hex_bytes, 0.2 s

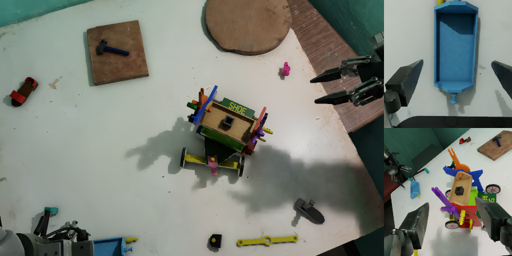R 253 645 309, -90 43 -9, 9 38 92, 60. L -237 862 -2, 25 97 3, 12 0 -99, 83. Camera 922, 0 94 33, 100 0 0

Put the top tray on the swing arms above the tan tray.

80080080080080080052C8017FE8A580C80A80E16A
